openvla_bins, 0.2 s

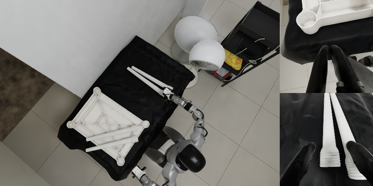R 186 -12 1420, -60 -39 70, 62 -78 9, 60. L -40 557 1296, -52 -32 79, 71 -68 20, 0. Camera 1455, 0 -24 -97

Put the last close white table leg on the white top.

128 133 148 127 129 128 222 128 128 128 128 128 128 0
